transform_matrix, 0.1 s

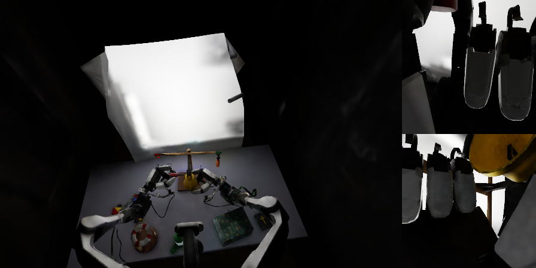R 466 2 160, -26 83 50, -95 -30 -1, 73, tips 41 116 69, 42 17 77, 27 72 3, 40 72 -13, 54 69 -27. L 472 77 251, -4 -86 50, 100 -6 -1, 19, tips 30 -86 66, 28 -39 68, 28 -67 7, 43 -64 -4, 59 -60 -15. Camera -71 -33 1175, 65 -4 -76, -9 -100 -3
right matrix: -0.137 -0.954 -0.265 0.466 0.477 -0.298 0.827 0.002 -0.868 -0.013 0.497 0.160; gripper: 0.073; thumb: 0.041 0.116 0.069; index: 0.042 0.017 0.077; middle: 0.027 0.072 0.003; ring: 0.040 0.072 -0.013; little: 0.054 0.069 -0.027
left matrix: -0.036 0.998 -0.045 0.472 -0.502 -0.057 -0.863 0.077 -0.864 -0.008 0.503 0.251; gripper: 0.019; thumb: 0.030 -0.086 0.066; index: 0.028 -0.039 0.068; middle: 0.028 -0.067 0.007; ring: 0.043 -0.064 -0.004; little: 0.059 -0.060 -0.015

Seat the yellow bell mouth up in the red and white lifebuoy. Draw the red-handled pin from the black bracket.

right matrix: -0.138 -0.954 -0.265 0.466 0.477 -0.298 0.827 0.002 -0.868 -0.012 0.496 0.160; gripper: 0.055
left matrix: -0.029 0.998 -0.052 0.472 -0.495 -0.060 -0.867 0.080 -0.868 0.000 0.496 0.252; gripper: 0.000
